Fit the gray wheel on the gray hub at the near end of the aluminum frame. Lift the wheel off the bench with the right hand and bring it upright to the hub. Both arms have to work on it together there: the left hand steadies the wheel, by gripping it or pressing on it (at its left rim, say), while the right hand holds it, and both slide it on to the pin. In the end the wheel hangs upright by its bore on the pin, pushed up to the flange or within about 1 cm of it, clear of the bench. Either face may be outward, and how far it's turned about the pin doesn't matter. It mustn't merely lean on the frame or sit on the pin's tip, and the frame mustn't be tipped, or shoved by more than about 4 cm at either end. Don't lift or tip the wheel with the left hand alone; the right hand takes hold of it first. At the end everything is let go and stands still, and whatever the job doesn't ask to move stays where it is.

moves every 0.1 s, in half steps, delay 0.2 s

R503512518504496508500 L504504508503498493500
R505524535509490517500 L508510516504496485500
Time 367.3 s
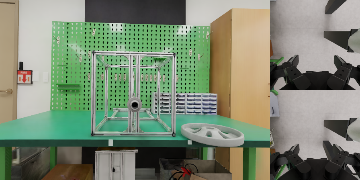C500 R566455299499600497504497400085e571368183 L442456296499600496503496400085e444367181

R512552571518482535500 L518520532509492469500
R515582599524474550500 L526532544511488455500
R520604619525468558500 L532544553512488446500
R523616628527466560500 L533554557512486443500
R528618632528468555500 L534558560512486443500
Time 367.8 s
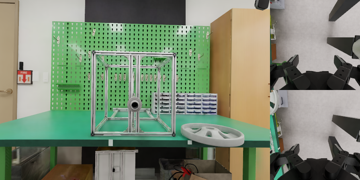C500 R568460311477597511514514402085e575365191 L444456302516599504508503400085e442366183

R526592602518478535500 L528546542507492459500
R529584602517480527500 L528544542507492459500
R519558582515486517500 L523532529504494473500
R524566591522486520500 L527536540509492466500
R522556569517490514500 L520530529507494475500
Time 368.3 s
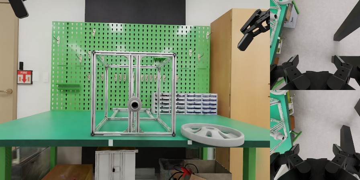C500 R572477330447582521521537410085e580361221 L448463311543589514517507402085e435363192

R536576583523486519500 L523538539509492466500
R550596594530490517500 L528550551513488462500
R565618608542492515500 L536562564517484453500
R585642611545500505500 L537584576521482455500
R592656606546506501500 L538600581521480461500
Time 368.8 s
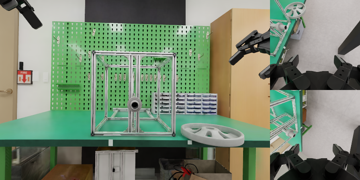C500 R576486344436569534518557420085e574365245 L453465319561575525525511404085e432362202

R594658601547512496500 L538612587521478471500
R591654598548516495500 L538614594522478479500
R590646595551520494500 L537614598523478487500
R592640594552522493500 L537614601523478490500
R593636592555524492500 L535618600525478494500
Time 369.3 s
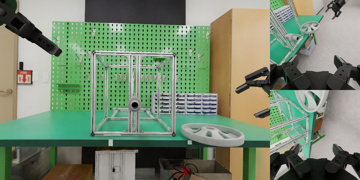C500 R592511361442555560512579440085e572384276 L462480332572552546543519412085e435362226

R595638589555524492500 L535620597524478496500
R586626581549522493500 L532614585521480499500
R578616572543520494500 L531604573517482501500
R561590559535516495500 L525584558513486503500
R545568549529512495500 L518564548512488502500
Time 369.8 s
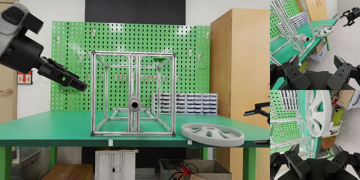C500 R608533375457534583509594466085e581407292 L469497347566540564557530423085e450368252

R528540535520506498500 L509538533509492502500
R516520525512502497500 L503522522506496502500
R510506516508502499500 L499512514
R507500511506502499500 L498508512
R507502508506502499500 L498508509
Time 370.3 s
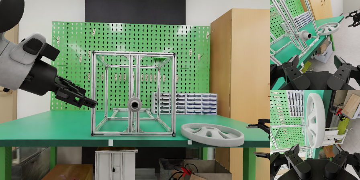C500 R613542380461526588510596476085e586420296 L471504352563538568559533426085e456374262

R506504505 L499510507
R506504502 L501510506
R504506501 L502510504
R503506500 L503510502
R502506501 L503506502
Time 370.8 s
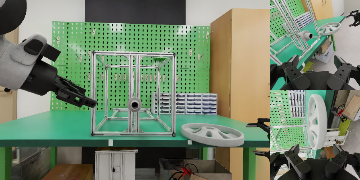C500 R614541381461525589510597477085e587421296 L470504353562537569560534428085e456375262

L503504502
hold
hold
hold
hold
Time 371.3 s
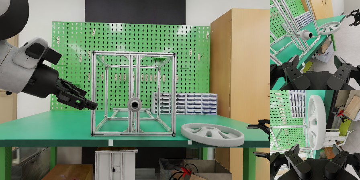C500 R614542381461524589510597478085e588422296 L471506353562537569560534427085e457376263

hold
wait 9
R491510511507500503485 L506502499501498498500
R484520523515500507485 L512508504501496498500
R467542551530500514487 L527520508503494500500
R459566574542500518500 L540534511504492501500
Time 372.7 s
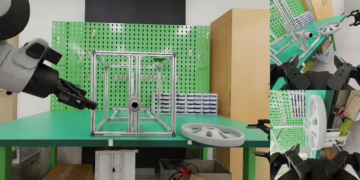C500 R612542383461520590508598481070e588427297 L471505354561536570561534429085e458376264

R460568586537500514500 L541542512504492501500
R467564589527498511500 L540548511503494502500
R480542576518498507500 L528542512503496502500
R489516568512498502500 L519534515
R501502550507500501500 L509524515
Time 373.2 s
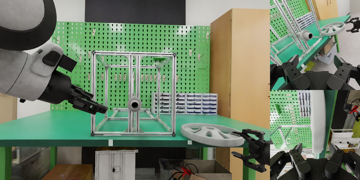C500 R603551395460502592500600498070e590441298 L478510355557535574566535433085e461379266

R508498532 L503516512
R512502517 L501510508
R513506510 L501508506
R512508507 L501508506
R509508507 L501508506
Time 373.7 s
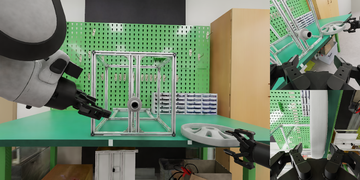C500 R603551399460500591501600501070e590446298 L479512356557535575566536433085e463381268

R508506506 L499508504
R505504507 L500506503
R502502504
hold
hold
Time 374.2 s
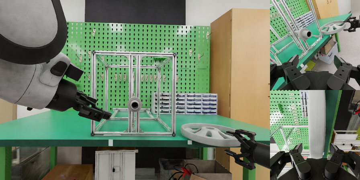C500 R604551400461500592500600500070e591446298 L479513357557535574565536433085e464381268

L498496499
L498496499
L498496499
L498496499
L498496499
L498496499
L498496499
L498496499
L498496499
L500496500
L501496498
L501496498
L501496498
L501496498
L500496500
R498500499500500500460 L500496500
R498500499500500500460 L498496499
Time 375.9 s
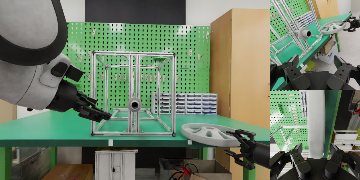C500 R604552401461500592500600500070e591447298 L479513357557535574565536433085e464382269

R498500499500500500460 L500496500
R498500499500500500460
R498500499500500500462
R498498499500498500466
R498498499500498500466
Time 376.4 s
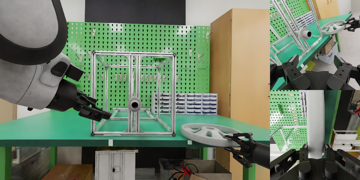C500 R604552400461500592500600500034e591447298 L479512357557534575565536434085e463382268

R498498499500498500466 L500502497
L500502497
L498502496
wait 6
R501480496494500501490
R503462490492500501490
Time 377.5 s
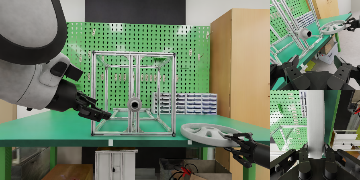C500 R604552400460500592500600500034e591446298 L479513357557535575565536434085e463381268

R506424479482502501490
R511388470473502499490
R510346459458504498490
R506314451447504496490
R495294442437506496490
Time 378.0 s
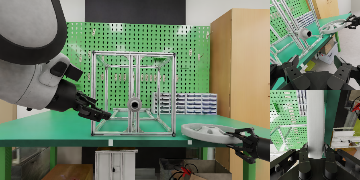C500 R605544398457511590500599488034e588432296 L479513357557535575565536434085e463381268

R481286434430506495490
R471288428427508495490
R463296427426508497490
R444318432427508498490
R432344444432506499490
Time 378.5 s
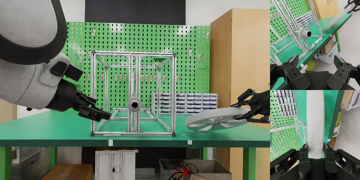C500 R605511388458554573504581442034e577394285 L479513357557534575565536434085e463381268

R442390461453506498490
R413420474456506498490
R434456483470504499490
R409458486460504499490
R431464493473504499490
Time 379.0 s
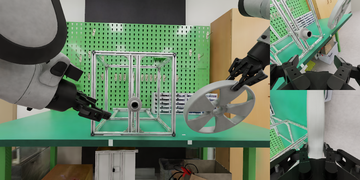C500 R592490381460579547505553415034e568376268 L479513357557534575565536434085e463381268

R403450497463504498490
R372434503457502499490 Le489498501
R343428505450502501490 Le489498501
R323426510452502503490
R316442512462502503490
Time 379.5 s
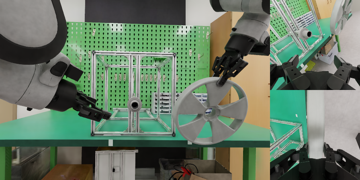C500 R569485377463591518505521402034e561374265 L479513356557534575565536434085e463381268

R321460513469502501490
R324482515477500500490
R323498517483500499490
R320506523487500500490
R318508526490500500490
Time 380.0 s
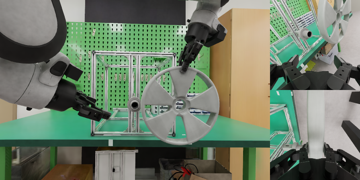C500 R535479375463593500504502400034e553375265 L479513356557535575565536433085e462381268

R335504530494498501490
R351500532496498502490
R387496533
R415494532
R450492527
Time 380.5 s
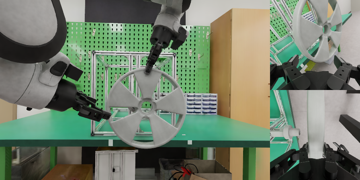C500 R508481377464593496504498400034e545379268 L479513356557535575565536433085e462381268

R471492523
R482490519
R485490516
R486488514
R486488514
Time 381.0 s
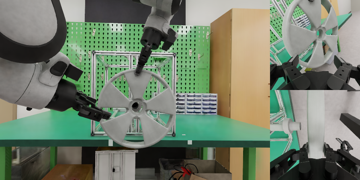C500 R505482378464593496504498400034e543381269 L479513356557535575565536433085e462381268

R486490514
R488494511
R491500508
R493502502
R496502499
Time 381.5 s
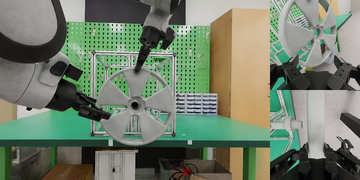C500 R503480380464593496504498400034e543382270 L479513356557535575565536433085e462381268

R497500498
R497498498
R497496498
R498496499
hold
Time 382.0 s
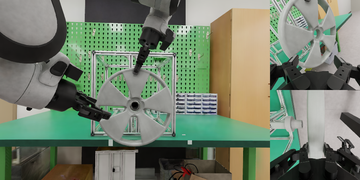C500 R503481380463593496504497400034e543383271 L479513356557535575565536433085e462381268

hold
hold
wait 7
R500500503 L488492511497506500481
R501500508501502498490 L477484523493514499481
R503504522503504500490 L447466547483528499481
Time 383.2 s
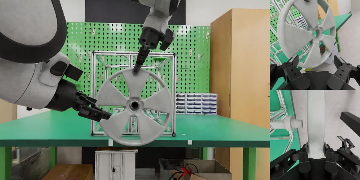C500 R503480380463593496504498400034e543383271 L479513356558535574564536433085e461381269

R504508534503504500490 L419448569474538497500
R503510541 L400436587470544499500
R501514544 L395434596467548499500
R497518539 L430454600466552498500
R495520532 L466484601464556497500
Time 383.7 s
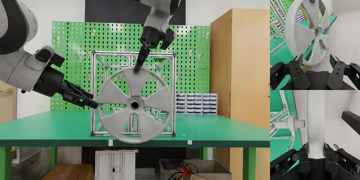C500 R504479384462592499503500400034e543384272 L464501367576545547541524412066e453383273

R494520523 L504528603460560499500
R493518518 L530560606456564501500
R494514513 L559586583463550501500
R494514511 L578596560473536502500
R495512509 L577588531482522501500
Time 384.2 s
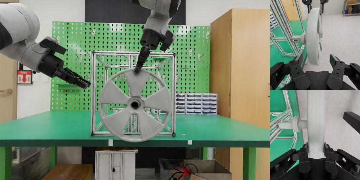C500 R504480386462593499503500400034e543386274 L461496382586549514512508401066e448393282

R495514509 L568566511487512500500e511562532
R497514507 L543536501491506498500e506532515
R498512509 L523514500493504499500
R499506504 L510504503493502499500
L506504502494502501500
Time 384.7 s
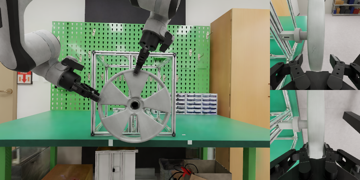C500 R503481387463593498502499400034e542387275 L471507386586550504504502400066e450407290

R500496500 L507506501494502498500
R500494497 L511508499494502498500
R500494497 L512508497494502498500
R501496496 L511508499
R501498496 L506508499
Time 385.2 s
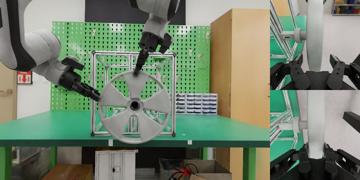C500 R503482388463593498502499400034e542388276 L472507386586550503504501400066e449408290

R501498496 L502506501
R501498496
R501498496
R501498496 L497498500
R501498496 L497496500
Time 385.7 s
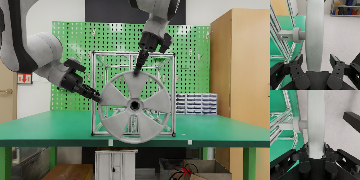C500 R503482388463593498502499400034e542388276 L472508386587550502503499400066e449409291

R501498496 L497496500
R501498496 L498498499
R501498496
R501498496
R501498496 L500498497500500500460
R501498496 L500498497500500500460
R501498496 L501498498500500500460
L501500498500500500460
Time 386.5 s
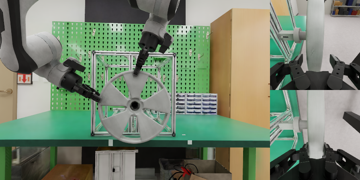C500 R503481388463593498502498400034e542388276 L472508386587550502503500400042e449409291

L504500498500500500466
L503500500502498501466
L503500500502498501466
hold
hold
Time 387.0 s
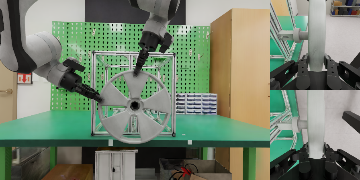C500 R503481387463593497502498400034e542388275 L472508386587550502502500400034e449409291

hold
hold
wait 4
R498500509 L500500503
R498500516 L501500511
R497500523 L501500518
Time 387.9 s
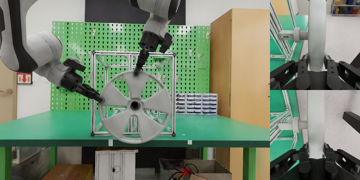C500 R503481387463593498503499400034e542387275 L472508386586551503503500400034e450409291

R498500529 L500500526
R498500529 L500500526
R498502529 L500502523
R497504526 L499504520
R496506525 L501506518
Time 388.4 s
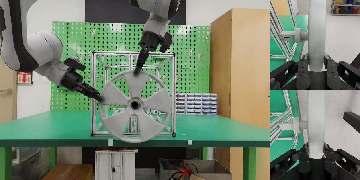C500 R503481388462593498502499400034e542388276 L472507387586551503503501400034e450409291

R496506525 L501506518
R496506525 L501506518
R496504525 L501506518
R497504523 L501504518
R496500517 L499502514
R495496509 L501500506
R495494503
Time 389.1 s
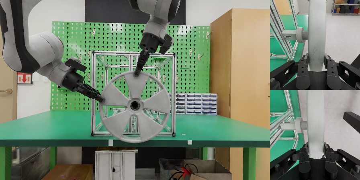C500 R504482391463593498503499400034e542390278 L472508390586551504504501400034e450410292

R497494498 L501498493
R498496496 L502498491
R498496496 L502498491
R498496496 L502498491
R498496496 L503498493
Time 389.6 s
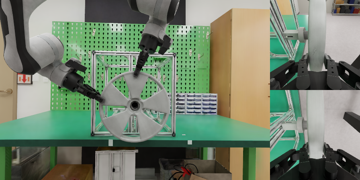C500 R503482391463593498503499400034e542391278 L472508391586551504504501400034e449412292

R500496497 L503498493
R500496497 L502498494
R500496497 L502498494
R500496497 L502496494
R499496507 L502498504
R499496517 L502498514
R498496529 L502498527
R499498540 L501498537
R499500543 L502500540
